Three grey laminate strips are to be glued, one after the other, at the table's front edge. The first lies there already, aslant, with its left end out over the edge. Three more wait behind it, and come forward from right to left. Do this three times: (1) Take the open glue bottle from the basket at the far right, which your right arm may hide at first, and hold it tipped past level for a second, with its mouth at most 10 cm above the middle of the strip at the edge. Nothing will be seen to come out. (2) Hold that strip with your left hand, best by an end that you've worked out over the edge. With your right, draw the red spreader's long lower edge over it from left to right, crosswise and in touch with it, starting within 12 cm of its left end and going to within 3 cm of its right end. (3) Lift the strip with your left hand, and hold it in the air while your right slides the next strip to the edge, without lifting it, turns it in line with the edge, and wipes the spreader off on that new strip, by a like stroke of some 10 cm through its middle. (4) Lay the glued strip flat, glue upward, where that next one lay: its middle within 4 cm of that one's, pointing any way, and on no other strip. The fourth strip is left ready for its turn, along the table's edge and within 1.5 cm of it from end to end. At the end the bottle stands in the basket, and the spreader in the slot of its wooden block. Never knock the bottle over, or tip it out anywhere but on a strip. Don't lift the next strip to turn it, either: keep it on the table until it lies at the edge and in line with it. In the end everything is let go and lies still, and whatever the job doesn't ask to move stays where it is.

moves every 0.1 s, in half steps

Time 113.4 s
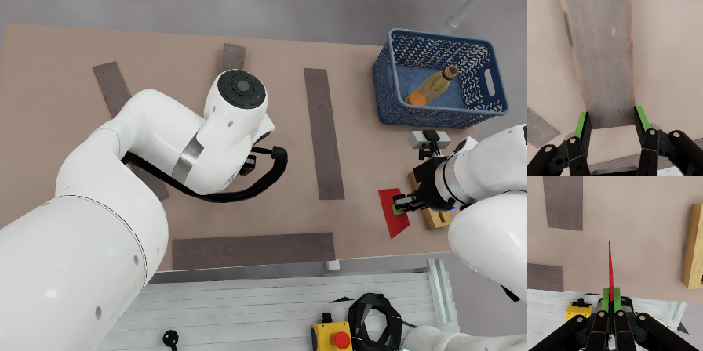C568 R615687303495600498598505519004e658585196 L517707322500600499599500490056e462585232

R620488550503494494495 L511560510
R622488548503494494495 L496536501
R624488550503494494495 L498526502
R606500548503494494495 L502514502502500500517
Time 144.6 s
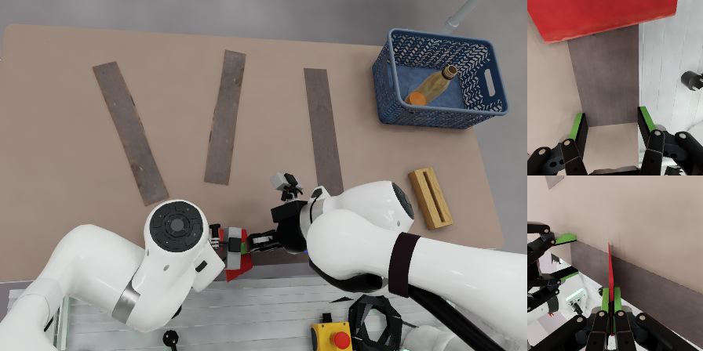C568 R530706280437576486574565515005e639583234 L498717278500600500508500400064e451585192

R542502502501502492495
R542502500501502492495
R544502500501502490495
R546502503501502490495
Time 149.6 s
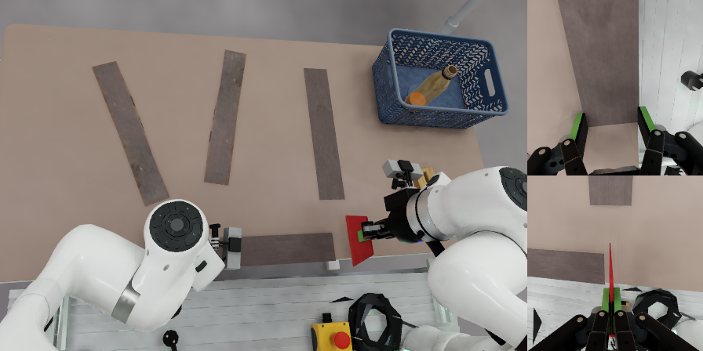C568 R595692289481598498598519510004e664587193 L498717278500600500508500400064e451585191

R600452549502492488496 L500496500
R617476555502492488496 L500478502
R613482557502492488496 L500460502
R613488555502492488496 L496430501500496500490
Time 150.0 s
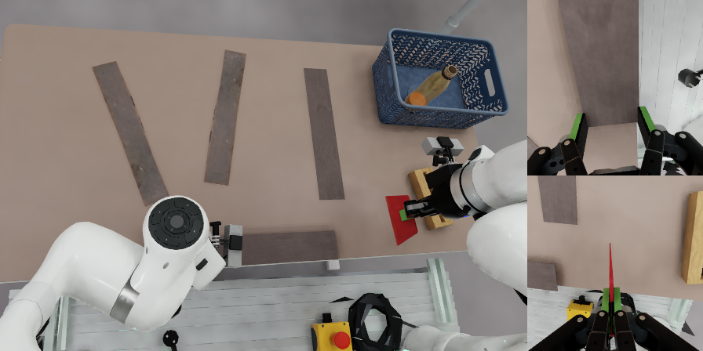C568 R619687300490599499598510517004e662587192 L498711278501600500509500400064e449586187

R615488557500492488496 L490416501500494500490
R615486557501492490496 L457430506500474502490
R613484559502492488496 L426458509498454502490
R598502549501494490496 L411486515500448500490
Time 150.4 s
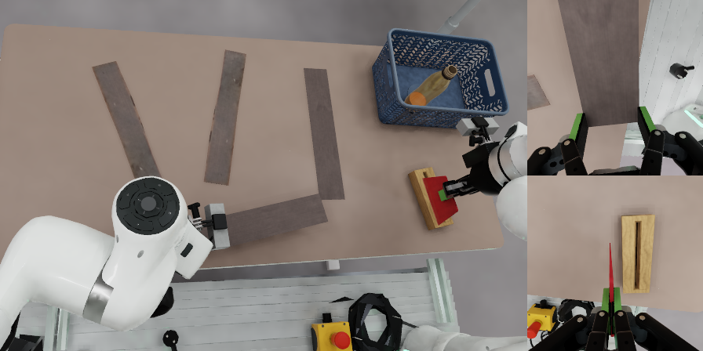C568 R643686312498600499597502523004e660585198 L487699280500600500532499405064e448591175

R583520542501494492496 L417490514500450500490
R543542524 L419492513500450502490
R517550511 L417490514500450500490
R498546500 L417488514502450500490
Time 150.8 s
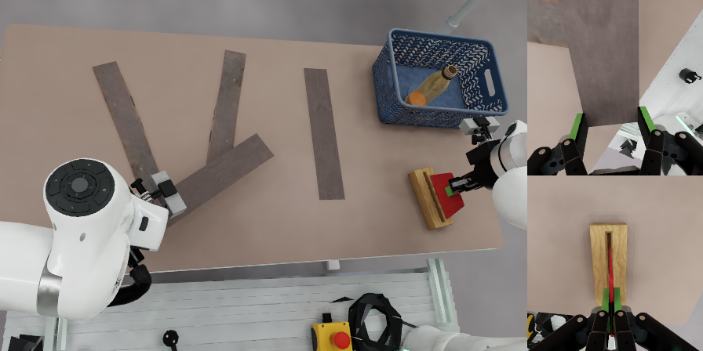C568 R651695316501600499597500525004e659582206 L470697283501600500566499425064e454594170

R500536502 L417490512502450502490
R500526502 L419490513500450502490
R500524502 L417490514500448500490
R500514500500502498526 L417490516500448500490
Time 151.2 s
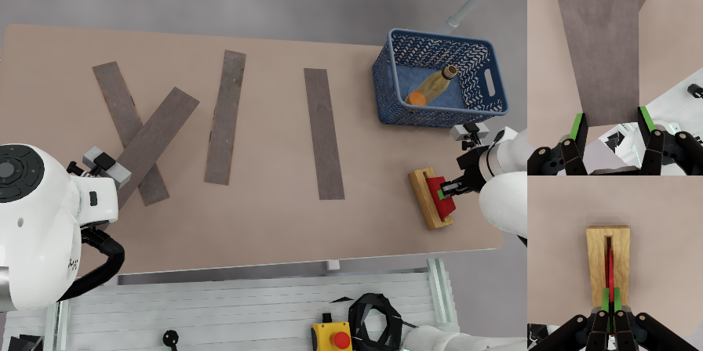C568 R651702316501600499597499525005e658582210 L452695285501600500590500456064e461594171

R502502502500502500526 L417490514500450502490
R502496500500502500524 L419490514500452502490
R502496502500500500514 L419490516500452500490
R500496500502500500505 L431492514500458500490
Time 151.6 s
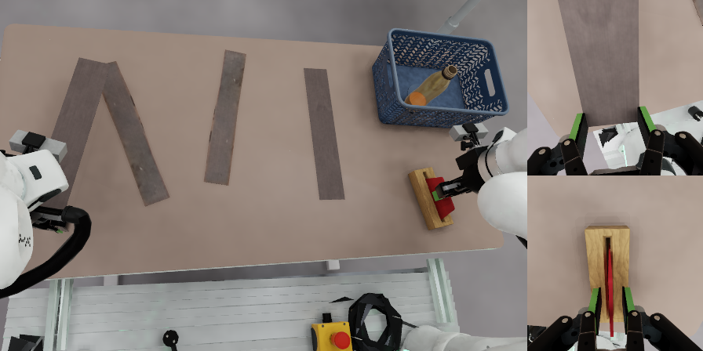C568 R651702316501600499597499525029e658581210 L435693288500600500600500491064e467592177

R500496500 L441494514500464500490
L462494509500476502490
L473496506500484502490
L489498504500492500490
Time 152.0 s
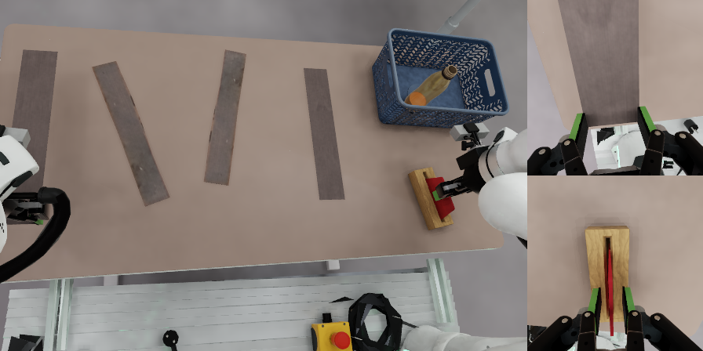C568 R651702316501600500597499525030e658582210 L428693289500600500600500507064e468590182

L495500503
hold
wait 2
R500480500
R500462500
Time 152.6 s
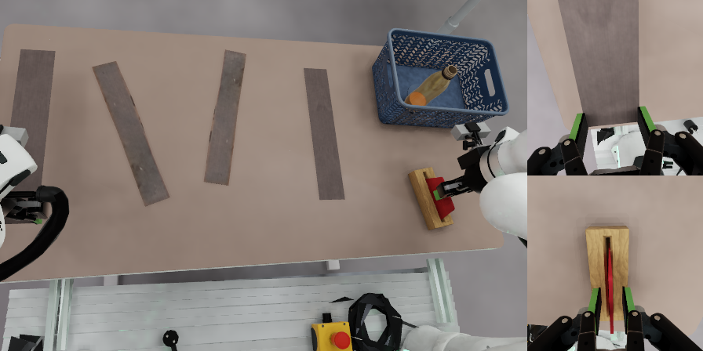C568 R651699316501600501597499524030e658582208 L428693289500600500600500508064e468590183

R488430498498500500540
R476416499498500500540
R422442497498498500540
R380480495498496500530
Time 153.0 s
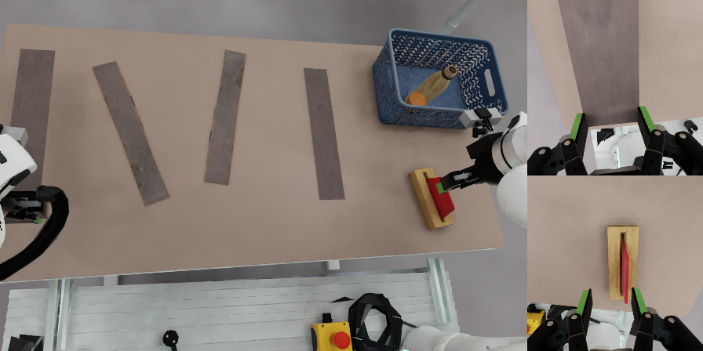C568 R641686316501600500597499526057e659583203 L428693289500600500600500508064e468590183

R357506495498496500521
R366502503500496500511
R370500501
R365508497500496500500
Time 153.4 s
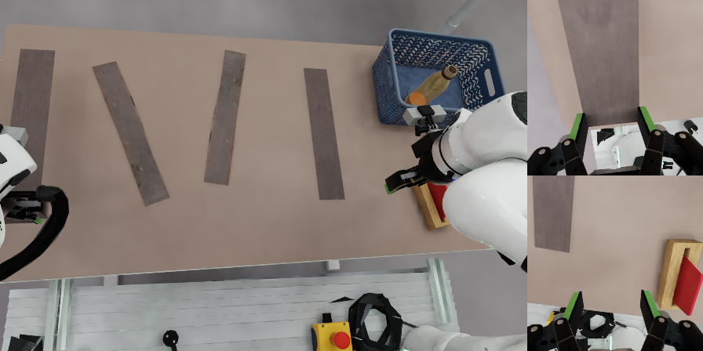C568 R612687315501600500596499529073e656582210 L428693289500600500600500508064e468590183

R365510498
R366510501498498500500
R365508500498496500500
R365508500
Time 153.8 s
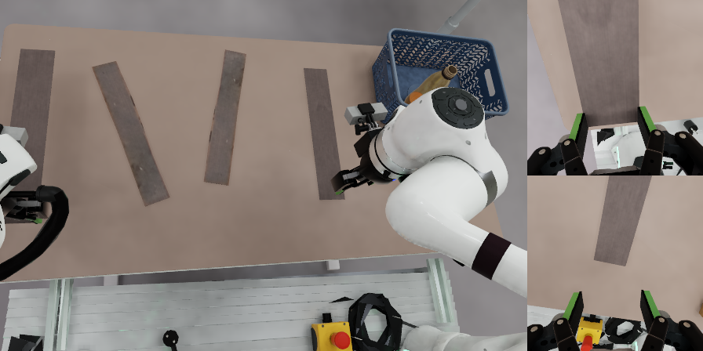C568 R583689314501600500595499531073e649581223 L428693289500600500600500508064e468590183

R366508501500496500500
R366508501
R366510501500496500500
R366510501
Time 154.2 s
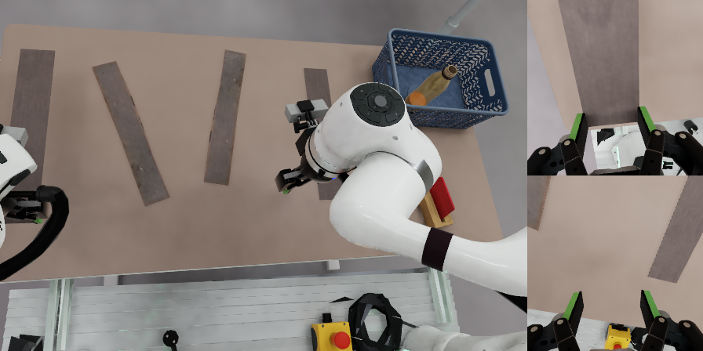C568 R555690313500600500594500534073e640584239 L428693289500600500600500508064e468590183

R367508499500496498500
R365506500
R365508500498496498500
R366508501
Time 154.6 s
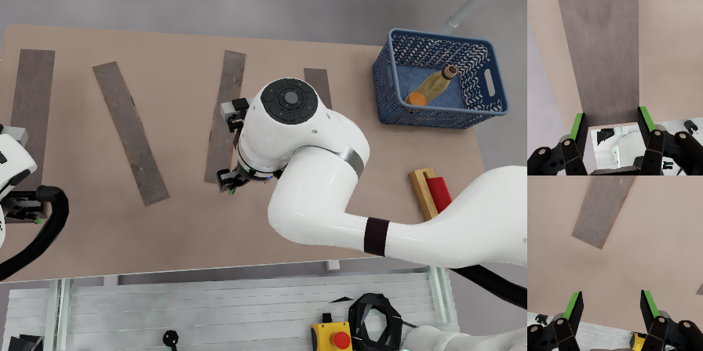C568 R527692312500600500593500537073e627593255 L428693289500600500600500508064e468590183

R366508501500496498500
R366506501
R367514499500498498500
R370522503498496498500
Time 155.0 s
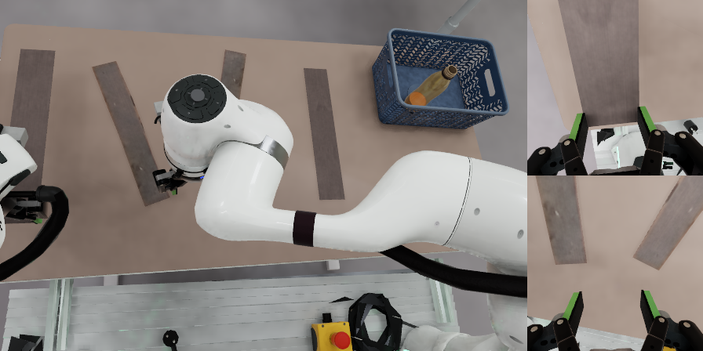C568 R499695311500600500592500540073e609611264 L428693289500600500600500508064e468590183

R396540505
R419552504
R451544503
R471532502
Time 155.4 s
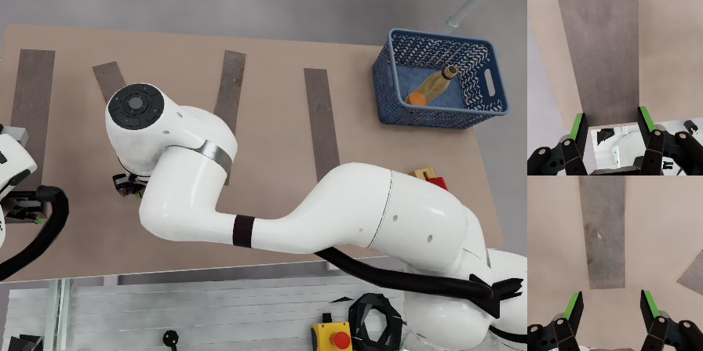C568 R484704311501600500591499540073e594630265 L428693289500600500600500508064e468590183

R492510503
R497504504
R500500502
hold
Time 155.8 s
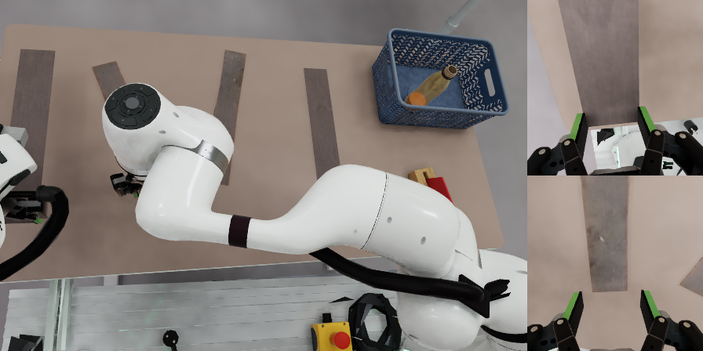C568 R483705311501600500592499540073e593632265 L428693289500600500600500508064e468590183

R500504500
R500504500
hold
hold
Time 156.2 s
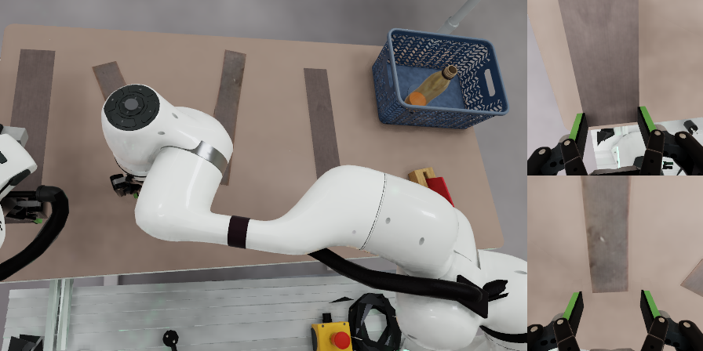C568 R483705311501600500591499540073e592633265 L428693289500600500600500508064e468590183

hold
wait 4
R498516500
R498530498
R494544497
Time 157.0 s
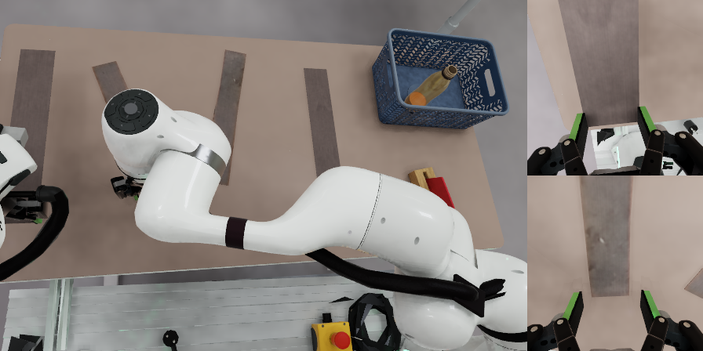C568 R483709311502600499591499541073e592634265 L428693289500600500600500508064e468590183

R494546497502500502500
R496534499e503498505
R500526500
R502508502500500500493
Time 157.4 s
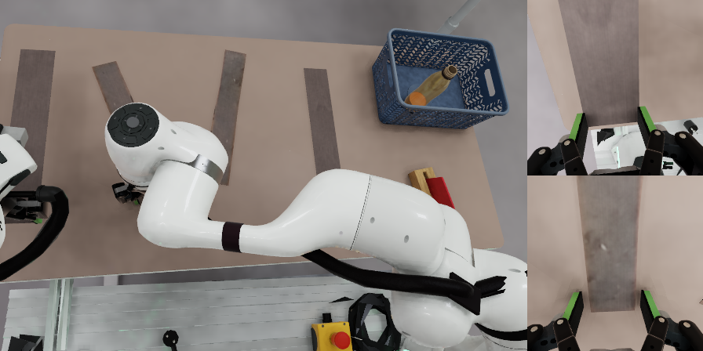C568 R483716310501600500591499541072e592635265 L428693289500600500600500508064e468590183

R500504502500500500493
R500500500500500502488
R500502498500500500494
R502502498500500500489
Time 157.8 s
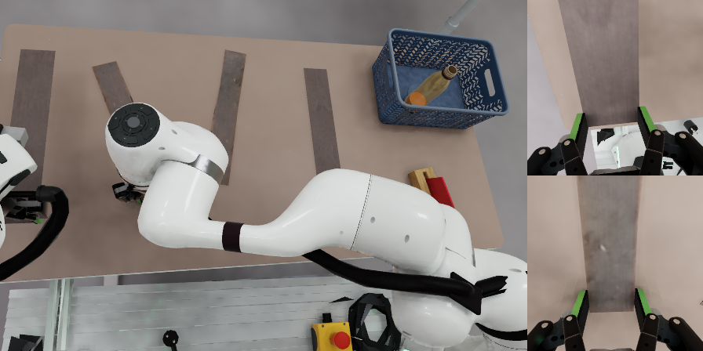C568 R482716311500600500591500541059e592635265 L428693289500600500600500508064e468590183

R504504501500500500494
R504502501500500500460
R504502501500500500460
R502504500500500500460
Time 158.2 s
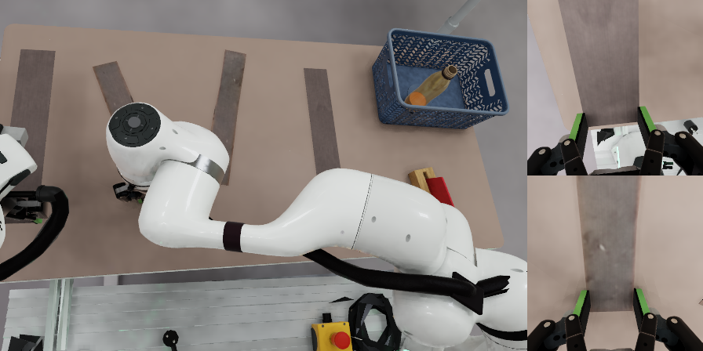C568 R482716311500600500591500541056e592634265 L428693289500600500600500508064e468590183

R502504500500500500460
R502502500
R500504500
R500504500
R500498500498500498490
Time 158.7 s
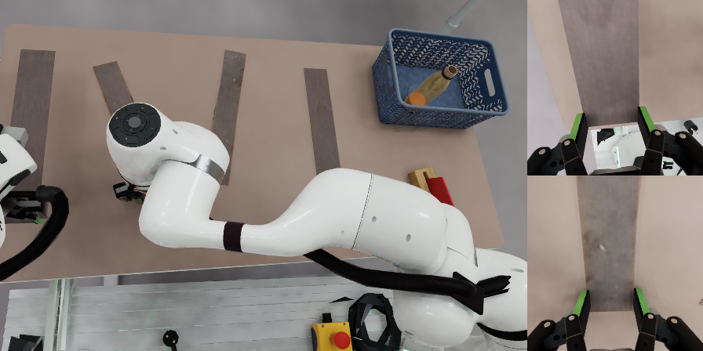C568 R483716311500600500591500541056e593634265 L428693289500600500600500508064e468590183

R500492500496500497490
R512492488496498497490
R520492477498494500490
R540492459498488502490
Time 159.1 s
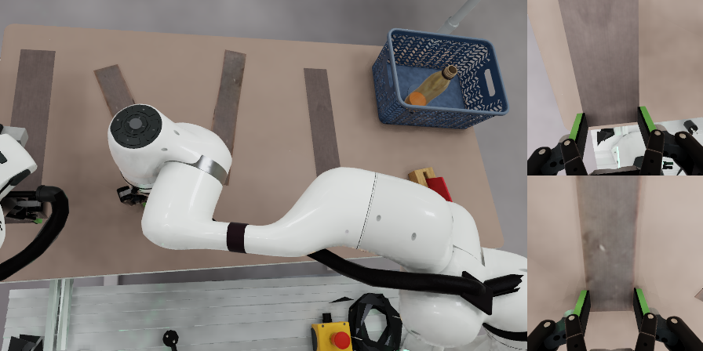C568 R486715308503600499590498544056e595630266 L428693289500600500600500508064e468590183

R551492453498484502490
R562494450498482502490
R563492453500480502490
R565494457500476502490
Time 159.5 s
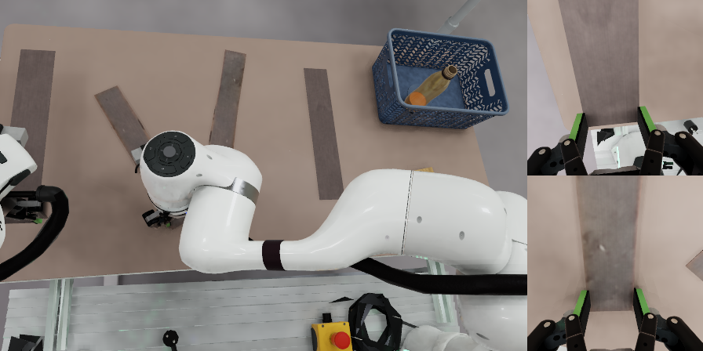C568 R499715298503600499582498557056e606613265 L428693289500600500600500508064e468590183

R568494461500474502490
R569494468498474502490
R571494470498472502490
R574492476498470502490
